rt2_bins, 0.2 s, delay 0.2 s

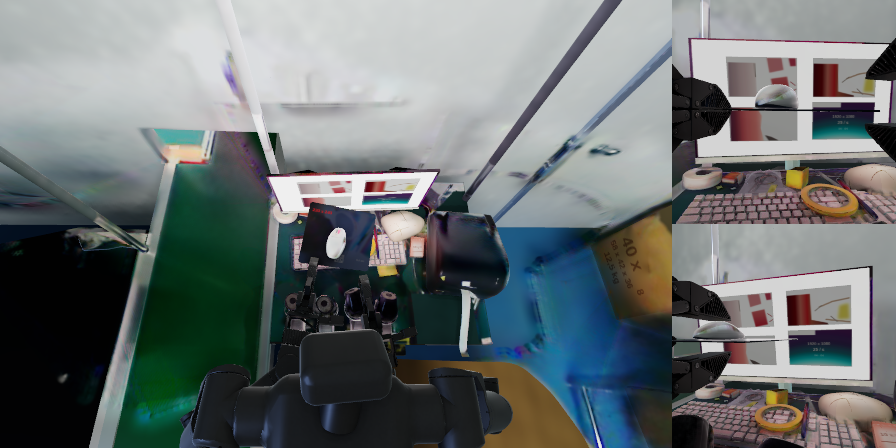R 345 -83 205, 99 16 0, 0 0 -100, 37. L 409 73 202, 99 -16 -1, -1 0 -100, 2. Camera 61 12 1287, 41 -1 -91, 0 -100 1

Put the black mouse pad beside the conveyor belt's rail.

0 142 131 128 128 129 128 204 128 128 128 128 128 128 255
